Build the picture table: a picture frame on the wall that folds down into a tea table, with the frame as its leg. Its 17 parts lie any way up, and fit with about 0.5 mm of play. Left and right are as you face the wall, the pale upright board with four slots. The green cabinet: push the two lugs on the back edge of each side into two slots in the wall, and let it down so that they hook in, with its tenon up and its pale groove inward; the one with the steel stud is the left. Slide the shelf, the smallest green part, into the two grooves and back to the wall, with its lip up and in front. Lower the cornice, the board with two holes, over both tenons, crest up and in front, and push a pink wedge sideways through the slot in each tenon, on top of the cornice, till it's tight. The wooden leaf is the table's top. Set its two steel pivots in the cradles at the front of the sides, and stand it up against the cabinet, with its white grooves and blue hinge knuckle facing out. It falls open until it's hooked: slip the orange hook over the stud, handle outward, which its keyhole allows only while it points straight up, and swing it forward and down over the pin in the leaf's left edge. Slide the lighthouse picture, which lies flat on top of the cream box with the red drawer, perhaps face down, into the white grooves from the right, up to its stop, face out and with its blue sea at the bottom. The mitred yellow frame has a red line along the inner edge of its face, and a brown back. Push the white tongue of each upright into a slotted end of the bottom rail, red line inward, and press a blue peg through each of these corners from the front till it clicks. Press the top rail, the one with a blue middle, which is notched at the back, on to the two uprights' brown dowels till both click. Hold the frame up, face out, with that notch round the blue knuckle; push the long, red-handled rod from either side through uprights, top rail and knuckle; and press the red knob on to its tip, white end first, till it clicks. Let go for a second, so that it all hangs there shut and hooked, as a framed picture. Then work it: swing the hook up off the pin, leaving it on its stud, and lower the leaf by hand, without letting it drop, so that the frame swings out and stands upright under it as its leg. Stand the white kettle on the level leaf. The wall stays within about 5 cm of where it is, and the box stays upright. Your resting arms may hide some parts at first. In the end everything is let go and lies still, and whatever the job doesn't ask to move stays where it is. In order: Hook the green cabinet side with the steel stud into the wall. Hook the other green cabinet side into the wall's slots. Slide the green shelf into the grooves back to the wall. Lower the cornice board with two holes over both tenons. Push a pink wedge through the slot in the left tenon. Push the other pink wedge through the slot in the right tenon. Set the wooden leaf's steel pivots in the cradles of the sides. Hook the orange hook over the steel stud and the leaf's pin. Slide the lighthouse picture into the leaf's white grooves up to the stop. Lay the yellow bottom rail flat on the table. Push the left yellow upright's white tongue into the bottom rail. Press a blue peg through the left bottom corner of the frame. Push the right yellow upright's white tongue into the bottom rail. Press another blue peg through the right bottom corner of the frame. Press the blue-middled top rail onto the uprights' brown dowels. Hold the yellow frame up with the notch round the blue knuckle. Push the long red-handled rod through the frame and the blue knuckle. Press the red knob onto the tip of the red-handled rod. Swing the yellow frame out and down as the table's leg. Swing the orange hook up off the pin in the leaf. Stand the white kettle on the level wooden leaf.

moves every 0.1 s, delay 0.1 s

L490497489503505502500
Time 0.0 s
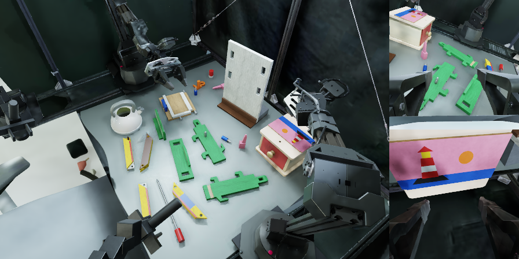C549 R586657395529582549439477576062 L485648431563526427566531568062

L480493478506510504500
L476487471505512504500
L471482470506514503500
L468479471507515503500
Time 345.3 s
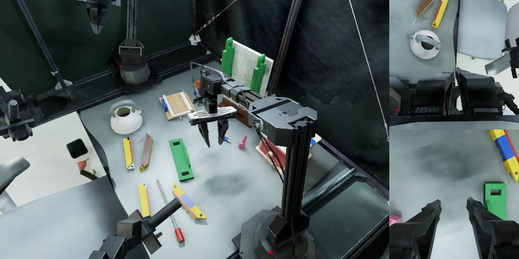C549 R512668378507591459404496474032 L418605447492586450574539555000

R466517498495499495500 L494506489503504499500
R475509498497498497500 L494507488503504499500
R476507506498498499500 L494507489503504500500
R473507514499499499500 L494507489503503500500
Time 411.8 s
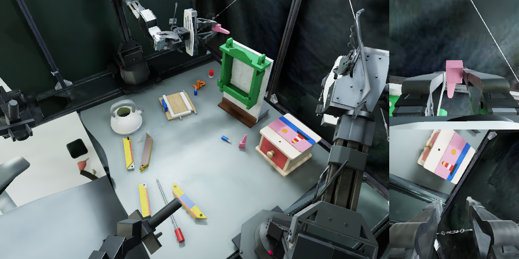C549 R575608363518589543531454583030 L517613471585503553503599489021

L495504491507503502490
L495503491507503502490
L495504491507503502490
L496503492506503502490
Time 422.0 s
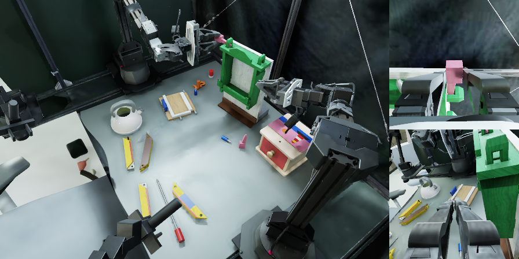C549 R547628412420522555559531574000 L520617462587500549501600499021

R511498510500507511500
R512498510500508511500
R513498510500508511500
R512498509500508511500
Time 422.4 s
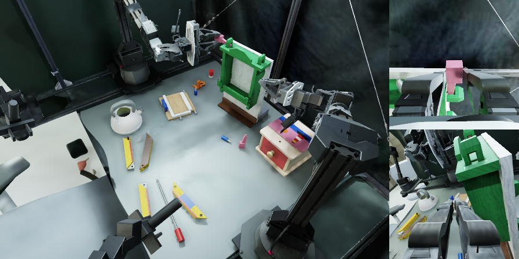C549 R551629416422514561561539569000 L520617462587500549501600499021

R513498508500508510500
R512499507500507508500
R511498505501506507500
R508497502501504505500
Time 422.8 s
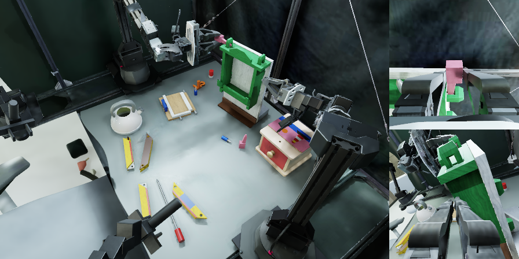C549 R554630419426508567562545564000 L520617462587500549501600499021

R507497502501504505500
R508497502501504505500
R509497503501505506500
R509497503501505506500
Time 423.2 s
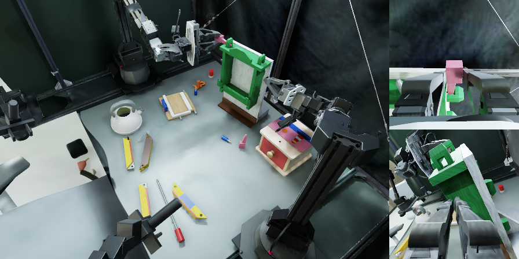C549 R556631421428504569562548562000 L520617462587500549501600499021

R507497501500504504500
R505496499500503503500
R504495498
R502495497
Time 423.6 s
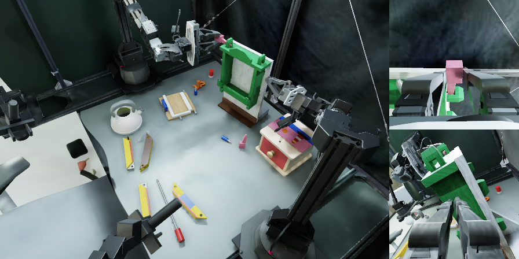C549 R557632422430503571563550560000 L520617462587500549501600499021

R502494498
R503494498
R502494498
R503494497
R503494498
R502494498
R502493498
R503493497
R503494497
R502493497
R502493498
R503494497
R498494502
R494494506
R493494508
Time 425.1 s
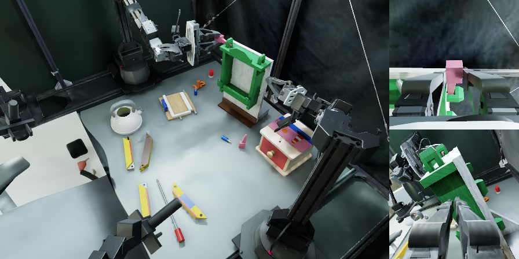C549 R557632423431504572564550559000 L520617462587500549501600499021

R491492507
R492490507
R493489507503500501500
R494489505503500501500
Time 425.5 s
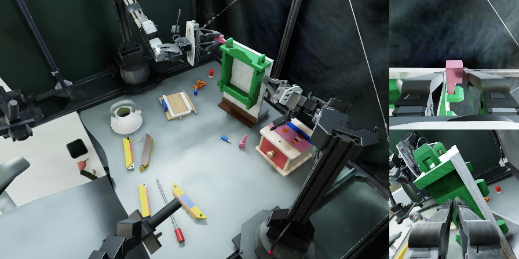C549 R554633425431504572563551558000 L520617462587500549501600499021

R495490505
R495489505
R496488504503500500500
R498489502
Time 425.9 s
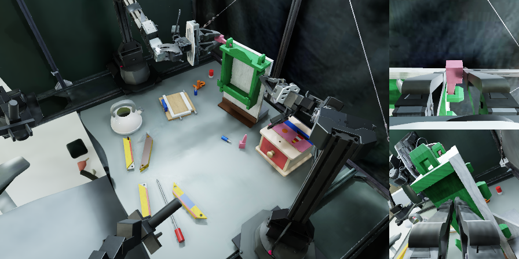C549 R553633426431504572563551558000 L520617462587500549501600499021

R499489501
R499489500
R499489500
R498490499
R498491499
R498491500
R499491500
R499491499
R498491499
R499491500
R499491499
R498491499
R498492499
R498491499
R499491499
R498491499
R498492500 L502501498
R498494500 L504500495
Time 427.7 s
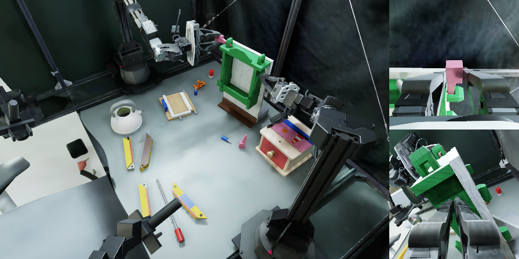C549 R553632427431503572563551558000 L520617462587500549501600499021

R497495500 L506501493
R497497500501499500500 L507500492
R496499500 L507500492
R496500500500500500500 L506501492
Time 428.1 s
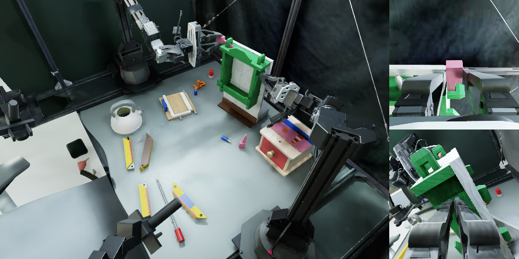C549 R553632427431503572564550558000 L522618460587499549501600499021

R496501501 L505500492
R495502501499500500500 L504500491
R494501500 L505500490
R494501500 L505500490
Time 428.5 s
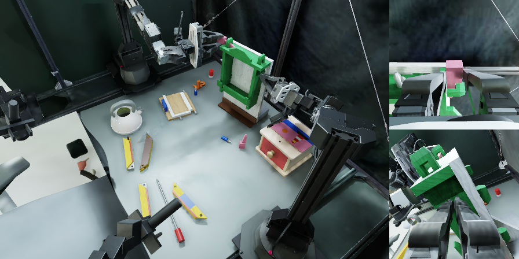C549 R553632427432503573564550558000 L522618459586499551501600500021

R493501500 L504500490
R493500500 L504500491
R494501500 L504501491498503500490
R493500500 L504501492
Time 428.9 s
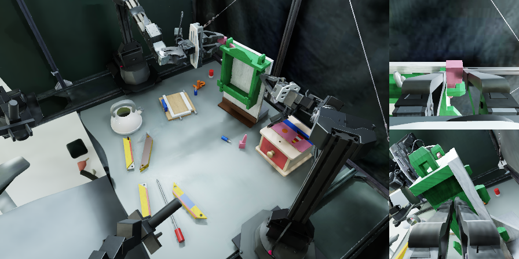C549 R554633427432504573565550558000 L523617459586500552500600500021

R493500500 L503501491498503500490
R493500500 L504501491
R493500499 L504500492
R493501500 L504500492
R493500499 L503500491499503500490
R493500499 L504501491
R493500499 L504500492
R493500500 L504500492
R493500500 L503501491499503500490
R493500500 L503500491499503499490
R493500500 L503500491499503499490
R492500499 L504501492
R492500499 L504501492
R493500500 L504500492498503499490
R492499499 L503501492
R493499499 L503500492499503499490
R493499499 L503501492
R497500500 L502501495499502500490
R500502501500500499500 L501501497500501501490
R501502501 L502500497500501500534
L501501496500502500534
L501501496500501500527
L501501495500501500508
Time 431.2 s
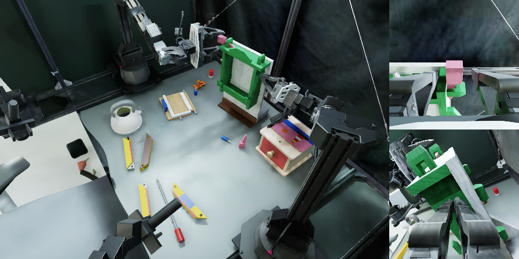C549 R554633428432504573565550557000 L523618459586500551500600500053

L500499496
L500499497
L500498498
L500498497
L499498497
L499498497
L500498498
R505499495 L494498494
R509499491 L490498492
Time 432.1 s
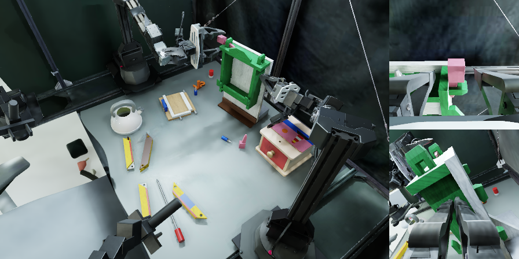C549 R553633427432505573565550557000 L523618459586500552500600501054

R511499489 L487498489
R512498491 L490498491
R513498491 L492499493
R512498490 L492499493
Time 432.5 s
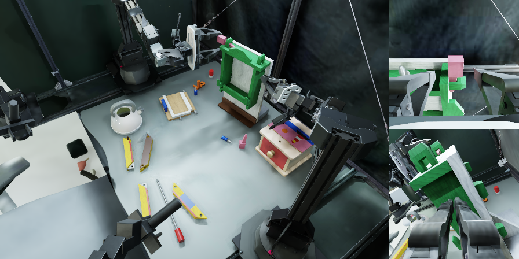C549 R555634426431505572564549559000 L520618457586500552500600501054

R512497489 L491499492
R512498489 L490498492
R512497489 L490499492
R510498491 L492499493
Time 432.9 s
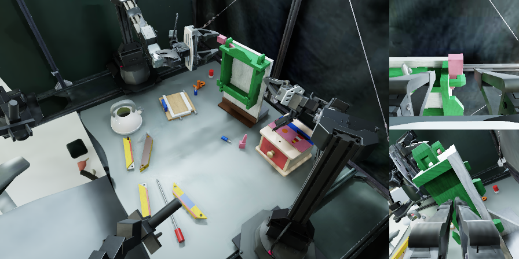C549 R557633424431505572564549559000 L517618455586500552500600501054

R509498493 L495499495
R506498494 L497499497
R506498495 L498499496
R506499495 L498499497
R506499495 L498499496
R507498495 L498499496
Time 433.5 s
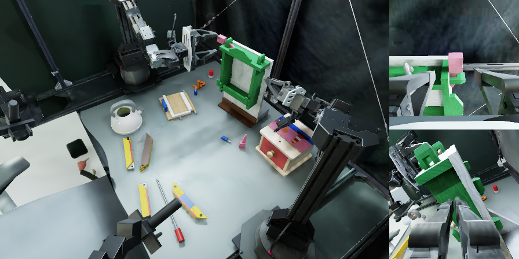C549 R557633423431505572564549559000 L517618455586500552500600501054

R505499497 L498499497
R503498497 L498498497
R503499497 L498499496
R503499497 L498499496
R503499497 L498499496
R504498498 L498499496
R503499497 L498499497
R503498498 L498499496
R503498497 L498499496
R503499497 L498498496
R503498498 L498498496
R504498498 L498499496
R499496493500498498500 L500504491496502500500
R494494490501496494500 L502509485492503501500
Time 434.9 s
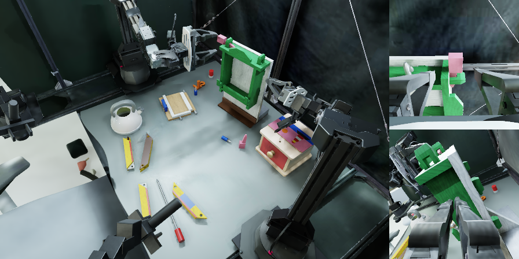C549 R557633422430505572564549559000 L516618454586500552500600500054

R491492488502494492500 L504512482489503501500
R491491489502494492500 L505513481488503501500
R488488484503491488500 L505514481488502501495
R483487480504488484500 L505514480488502501495
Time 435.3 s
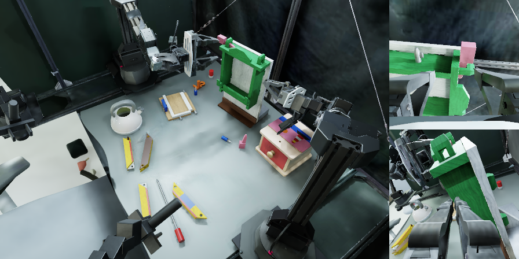C549 R554632418426512566564541565000 L518623449587508549498599488052

R482487478504487481500 L504514480488502501500
R482489477504487480500 L504513480487502501500
R486491477503488480500 L503513480487502501500
R489492476503488480500 L503513480487502501500
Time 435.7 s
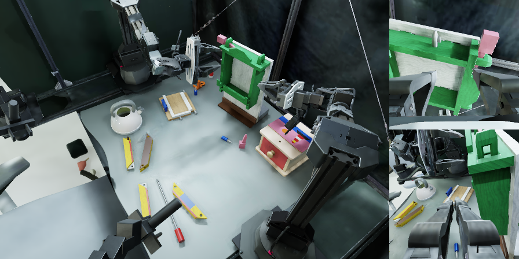C549 R547629409420528554560524576000 L520629444587516546496596474049

R492494477503489479500 L503513480488502502500
R494495476503489479500 L503513480488502501500
R497496476503490478500 L503518474484501502495
R500495477503491478500 L504522468480500502495
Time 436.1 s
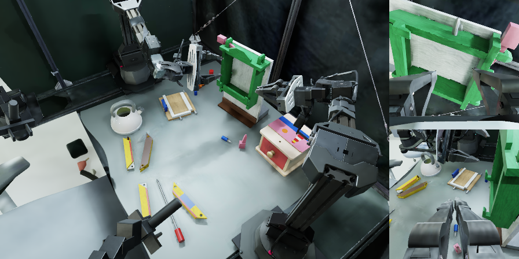C549 R545628401423546544553507585000 L522634437587525542494592460047

R502496486502495485500 L502516475485501502500
R504496487502495485500 L501516475484501502500
R507497484502495482500 L502520471481500503500
R505496488502496486500 L501515477486500502500
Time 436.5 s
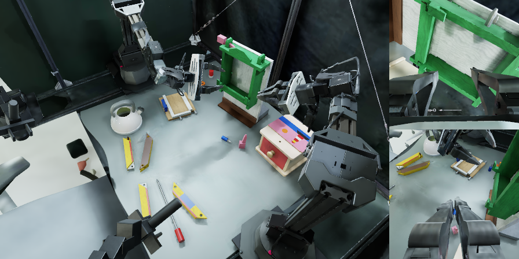C549 R546628394431560539546495589000 L523642429586535537491582443045

R507495487502496485500 L500515474484500502495
R511495484502496482500 L500519470481499502495
R516494481502496478500 L499523464477498503495
R517492480502496477500 L498524462477498504500
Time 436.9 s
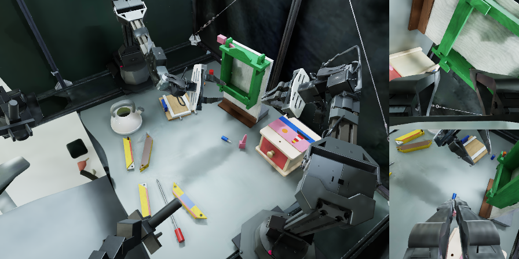C549 R548627388442573537539485591000 L524650420584545531490569428040

R520491480502497476500 L498524463477497505500
R523490480502498476500 L498522464476496505500
R526487480502500476500 L498522463476496505495
R527486480502500476500 L497522463477496505495
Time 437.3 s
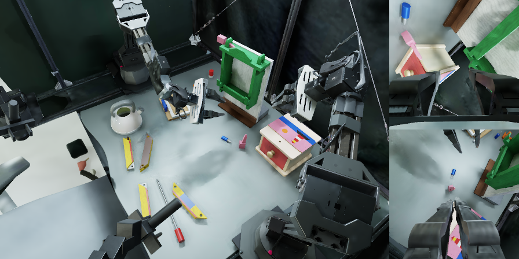C549 R555624380464586536529474592000 L524659409580557521490547412036

R529483480502501476500 L498521464477495505495
R530482479503502476500 L497521464477495505500
R531479479503503476500 L499520466477495505500
R532478479503504477500 L501518467477494505500
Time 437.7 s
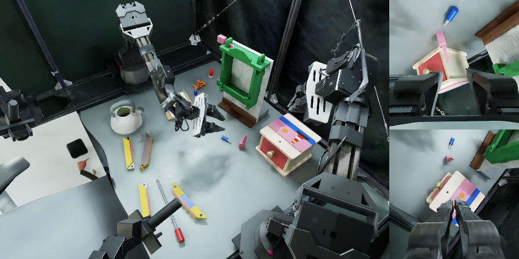C549 R564618371490591539522463590000 L523669398575566511494523403032

R523484486502503484500 L501510477483496504500
R523483486502504485500 L512510487485496503500
R524482484502504483500 L520511492485495503500
R522481486502504484500 L524510496486494503500
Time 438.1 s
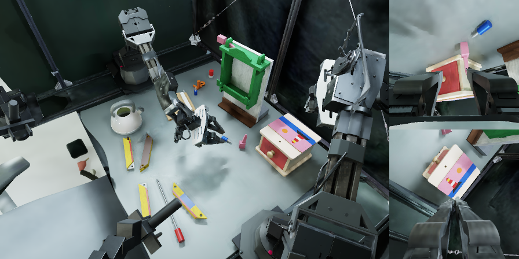C549 R572612365509590542518457588000 L525676392571570502496507400032

R514489493501502491500 L524504503490496502500
R508495500500501496500 L522499507494498500500
R507498502 L519497509495498500500
R506499503 L516499509497499500500
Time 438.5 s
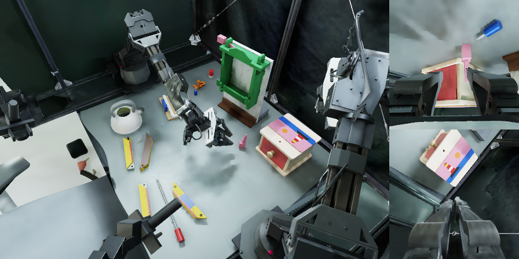C549 R574609362516589543516455588000 L532679394570572500499500400032

R506500503 L512499507
R505500504 L510499507
R506500503 L508499505
R506499503 L508498506
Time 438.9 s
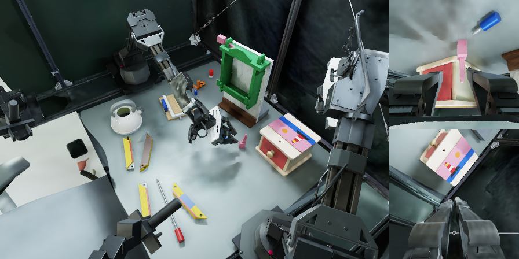C549 R574609362516589543516455588000 L536679396570572499499500400032

R506499504 L508499506
R505500504 L508499507
R505500504 L506498505
R505500503 L503498503
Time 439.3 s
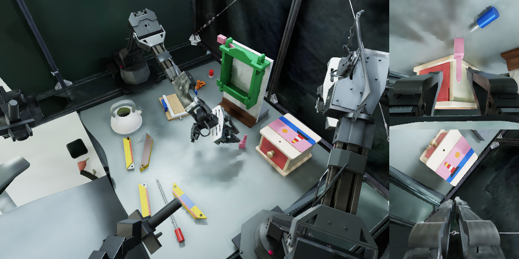C549 R574609362516589543516455588000 L538680398570572499499500400032

R505500504 L502497502
R505500504 L501496500
R505500503 L501497500
R506500504 L501497500
R506500504 L501496500
R505500504 L502496501
R505499504 L501496501
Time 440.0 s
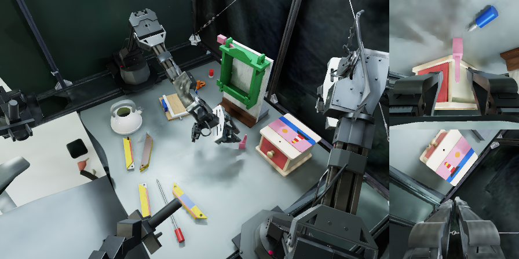C549 R574609362516589543516455588000 L538680398570572499499500400032

R505500504 L501496501
R505500504 L501495500
R505500504 L500496500
R505500503 L500495500
R505500504 L505500500
R505500504 L510504499498501500500
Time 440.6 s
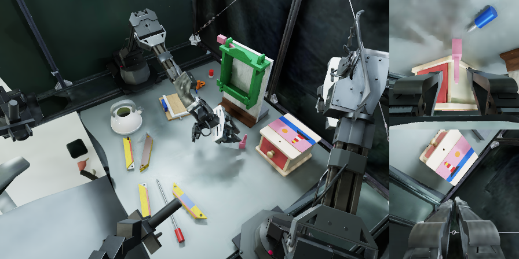C549 R574609362517589543516455588000 L538680398570572499499500400032

R505500503 L512507500
R504500504 L512507499
R504501503 L510504498
R504501503 L509502497499501499500
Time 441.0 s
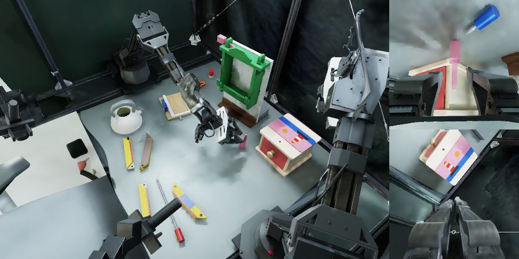C549 R574608362517589543516454588000 L542684399569572499499499400032

R504501503 L507501496
R505501503 L507502497
R504501503 L508502497
R504501503 L508501497
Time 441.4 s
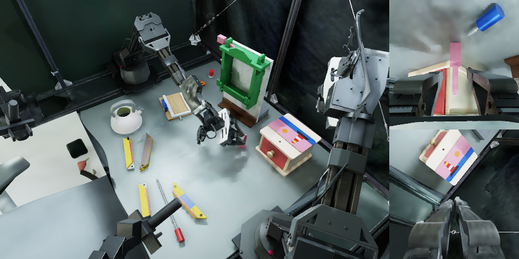C549 R574608362517589543516454588000 L543686399569572498498500400032

R504501503 L506499497
R504501503 L503497497
R504501503 L503496496
R504502503 L502495496
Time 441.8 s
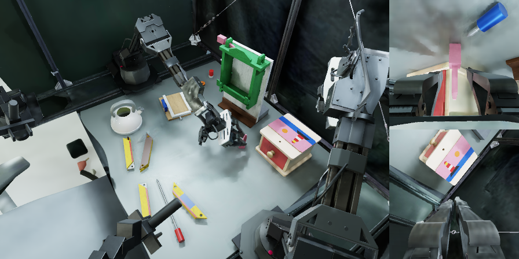C549 R574608362517589543516454588000 L545687399569572498498499400032

R504501503 L501496496
R505501503 L502496497
R504501503 L502495497
R504500503 L502495497
R503500502 L502495497
R504500502 L502495497
R503500502 L501497497
R503500502 L501498498
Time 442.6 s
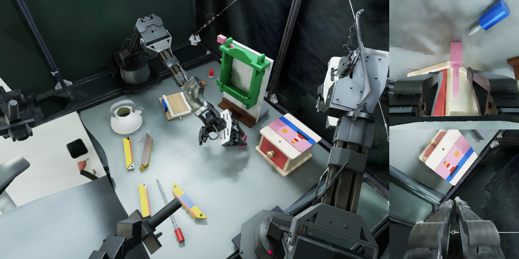C549 R574609362517589543516455588000 L545686399569572498498499400032

R503500502 L500498499
R503500502 L500498499
R503500502
R503500502
R503500502
R503500502
R503500502
R503500502 L501498501
R502500501 L502496502499500499500
R503500501 L502497503
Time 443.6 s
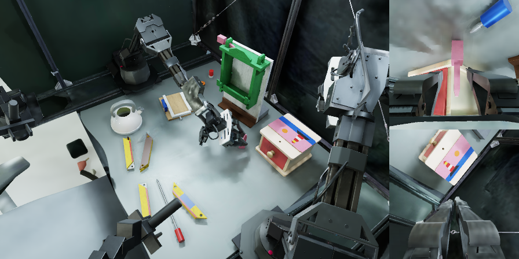C549 R574609363517589543516455588000 L545686398570572497497499400032

R502500501 L501498502
R502500501 L500498503
L500498503
R502500501 L498500501
R502500501 L498501501500499501500
R502500501 L498501501
R502501501
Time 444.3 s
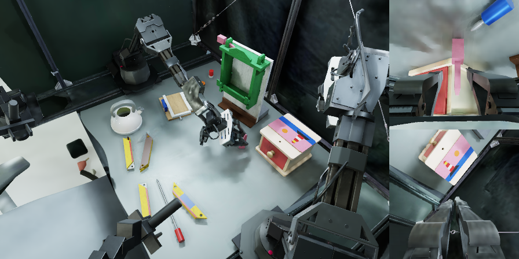C549 R574609363517589543516455588000 L545686398570572497497498400032

R502500501
R502500501
R502501501
R502501501
R502500501
hold
R502500501
hold
R502501501
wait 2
R502500501
R502500501 L501498501
L502498503
L502497502
L502497501
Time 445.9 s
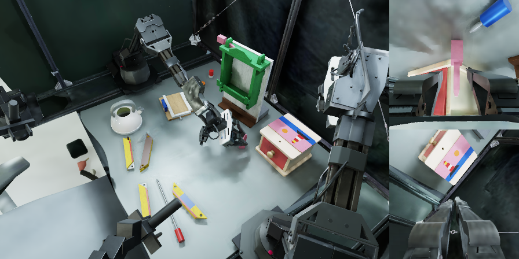C549 R575609363517589543516455588000 L545686399569572497497499400032

L502497502
L502497502
L501497501
L501498500
hold
L501498500
L501498500
L501498501
L501498500
L501498500
L501498500
L501498501
hold
L501499500499500500468
L501498500499500499468
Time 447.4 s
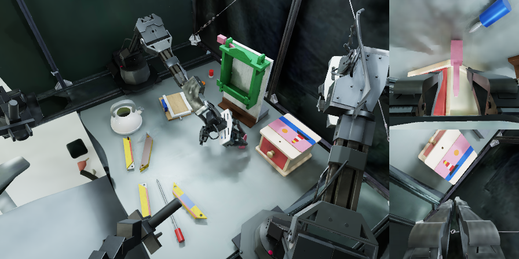C549 R575609363517589543516455588000 L545686399569572497497499400018

L501498500499500499482
L500499501500499500494
L499499502500499500494
L500499501500500500494
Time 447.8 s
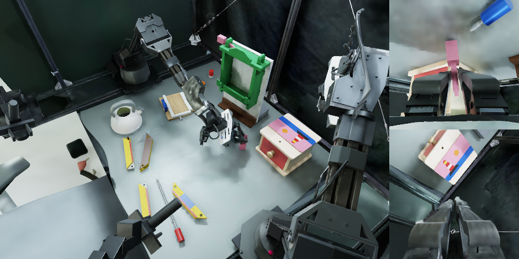C549 R575609363517589543516455588000 L545686399570572497498499400007

hold
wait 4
L499487500
L499475500
L497467499497498500494
